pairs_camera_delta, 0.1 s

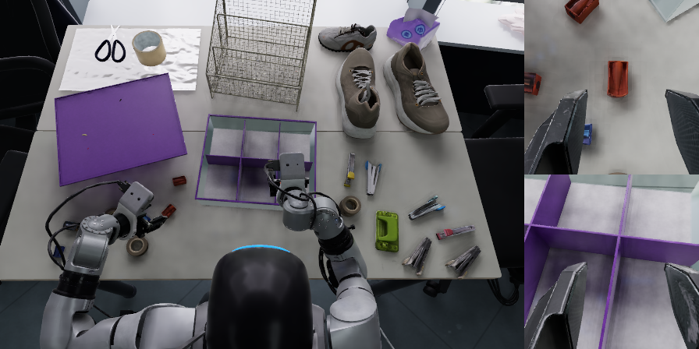R 50 -7 825, -11 -47 87, 99 -4 10, 47. L -247 88 819, 40 -14 91, 80 54 -27, 47. Camera 851, 1 -41 -91

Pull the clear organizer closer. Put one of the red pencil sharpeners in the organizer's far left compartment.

R: position x=-3 y=-3 z=+12 rotation rx=+0.7 ry=+1.9 rz=+1.7 grip=-13 | L: position x=+3 y=-1 z=+11 rotation rx=-0.8 ry=-0.9 rz=+0.7 grip=-1
